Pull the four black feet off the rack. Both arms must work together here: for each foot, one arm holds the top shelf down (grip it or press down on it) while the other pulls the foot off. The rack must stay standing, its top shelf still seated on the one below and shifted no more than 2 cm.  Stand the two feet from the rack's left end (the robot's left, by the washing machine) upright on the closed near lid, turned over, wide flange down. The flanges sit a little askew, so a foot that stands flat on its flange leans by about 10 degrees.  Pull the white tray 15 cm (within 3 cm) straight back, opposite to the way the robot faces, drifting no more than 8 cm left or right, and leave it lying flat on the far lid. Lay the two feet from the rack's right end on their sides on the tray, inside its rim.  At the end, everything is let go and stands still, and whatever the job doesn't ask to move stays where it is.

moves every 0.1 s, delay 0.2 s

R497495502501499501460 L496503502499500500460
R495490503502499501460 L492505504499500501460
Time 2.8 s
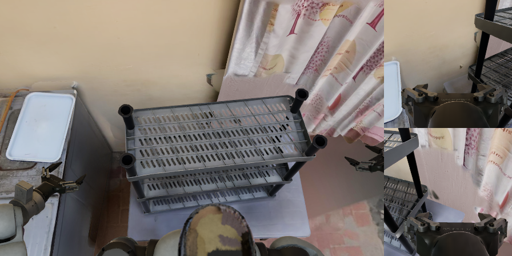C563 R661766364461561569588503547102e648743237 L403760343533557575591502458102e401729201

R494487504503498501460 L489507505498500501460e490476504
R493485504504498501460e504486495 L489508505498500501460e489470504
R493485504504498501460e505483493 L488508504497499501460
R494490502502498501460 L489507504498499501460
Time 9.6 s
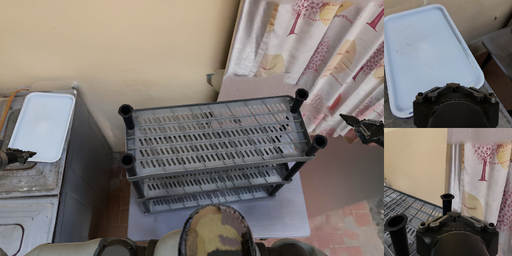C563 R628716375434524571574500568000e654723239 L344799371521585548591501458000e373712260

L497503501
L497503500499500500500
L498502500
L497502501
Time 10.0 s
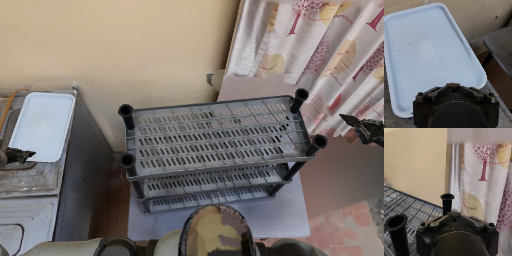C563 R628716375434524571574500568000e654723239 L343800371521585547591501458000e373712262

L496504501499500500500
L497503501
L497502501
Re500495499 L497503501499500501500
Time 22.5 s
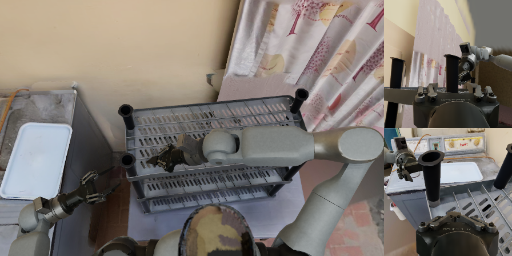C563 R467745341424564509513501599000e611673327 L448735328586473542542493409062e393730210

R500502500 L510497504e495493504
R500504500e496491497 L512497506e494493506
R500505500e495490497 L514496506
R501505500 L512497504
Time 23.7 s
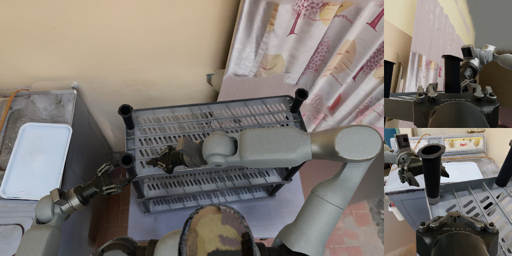C563 R466748341423563510513500599000e609669326 L460731333586472542542493409057e389729215

R503508499 L500501500500500500468
R503508499 L500501500500500500471
R504508499 L500501500500500500471
R504508499 L501501500500500500471
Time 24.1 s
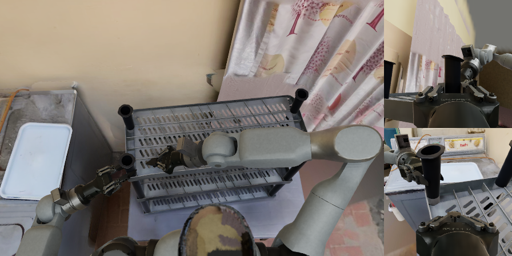C563 R466748341423563510513500599000e609669326 L461731333586472542542493410031e389729215

R504508499 L501495500
R503508499 L500489501
R503508499 L500490501
R504508499 L500485501
R504509499 L500480501
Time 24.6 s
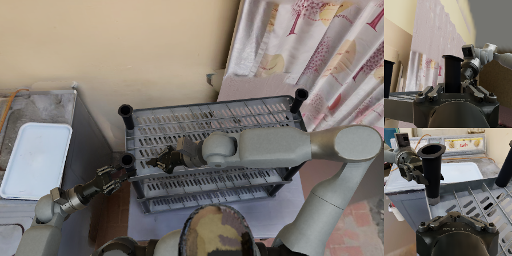C563 R466748341423563510513500599000e608669326 L461730334587473542542492410031e390728214

R504509498 L500481500
R504509498 L501491500
R504508499 L500490502
R504508499 L500489502
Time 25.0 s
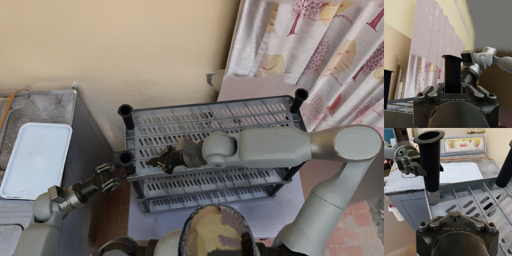C563 R466748341423563510513500599000e608669326 L461725334586472542542493409031e390728214

R504508499 L500490501
R504508499 L500491501
R504508499 L500492502
R504508499 L499494502
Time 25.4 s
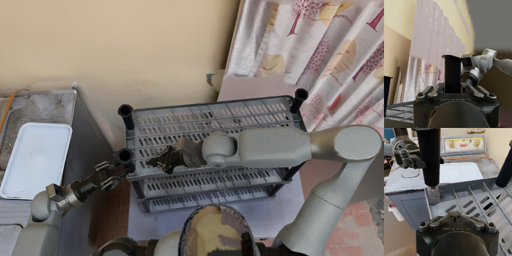C563 R466748341423563510513500599000e608669326 L461721334586472542542493409031e390728213

R504502499 L499493501
R504496499 L500491501
R503491499 L500490502
R501486501 L500490502
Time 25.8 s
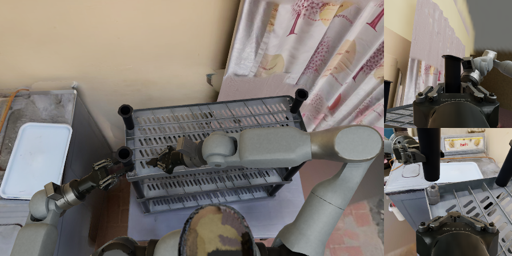C563 R467748340423564509513500599000e609668326 L461718334586472542542493409031e390728213

R499487502 L500493501
R499493503e499492495 L500496501
R500497501e499494496
hold
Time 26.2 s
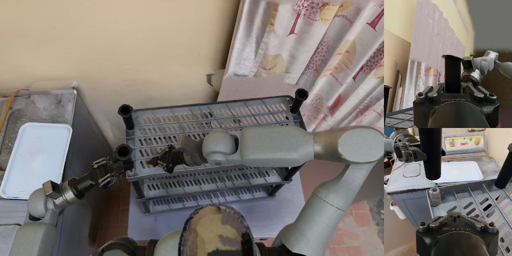C563 R467745340424564509513501599000e609666324 L461715334586472542542493409031e390728213

hold
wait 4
L498502499501499502490e502500498
L494506498505495506490e508503490
L486511497510490512490e517507479
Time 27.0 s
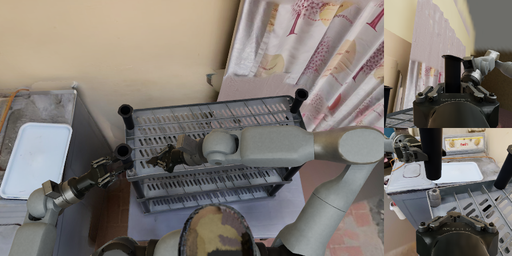C563 R467744340424564509513501599000e609665324 L461715335586472542542494410031e391728212

L479515497513486518490e526509471
L472519496515483523490e534511466
L466522494516481526490e541512464
L461525493515480528490e546511464
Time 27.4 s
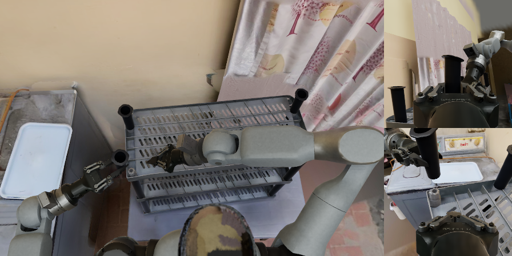C563 R467744340424564509513501599000e609665323 L454721333584484553555517418031e399731204

L457527491513480529490e549510467
L456526488510481529490e550509471
L458525486506483527490e547508477
L464521485503486523490e541506483
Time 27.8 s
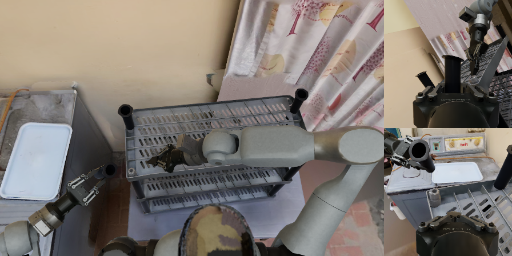C563 R467744340424564509513501599000e609665323 L437732330568505573559556442031e418735191

L472516486502490518490e531504488
L483509491501494511490e519502494
L494503497500498504490e507501498
hold
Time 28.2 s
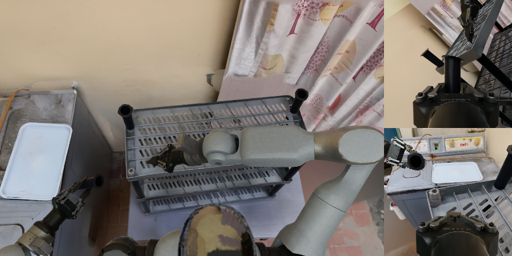C563 R467744340424564509513501599000e609665323 L423741324550520584549574454031e433737184

hold
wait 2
L498502500e500500500
L493505502499498500490e500500500
L485511504498495501490e500499500
